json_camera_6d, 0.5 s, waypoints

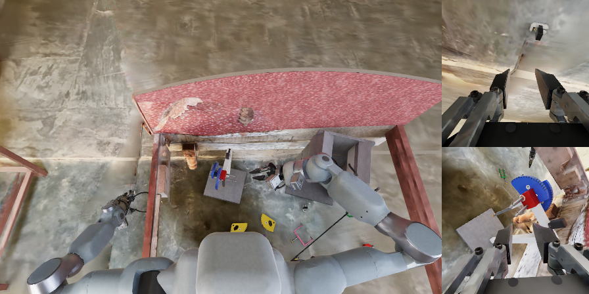R 140 123 1130, -75 15 64, -47 -80 -36, 28. L -497 249 1411, -8 -21 97, -96 27 -2, 33. Camera 1549, 0 -40 -91
{"right": {"position": [0.140, 0.123, 1.130], "rotation": [-0.458, 0.578, -0.676, -0.473, -0.802, -0.365], "gripper": 0.028}, "left": {"position": [-0.497, 0.249, 1.411], "rotation": [0.260, 0.940, 0.223, -0.962, 0.272, -0.025], "gripper": 0.033}}

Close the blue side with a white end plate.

{"right": {"position": [0.140, 0.123, 1.130], "rotation": [-0.458, 0.578, -0.675, -0.474, -0.801, -0.365], "gripper": 0.029}, "left": {"position": [-0.536, 0.288, 1.498], "rotation": [0.074, 0.927, 0.366, -0.994, 0.096, -0.042], "gripper": 0.032}}
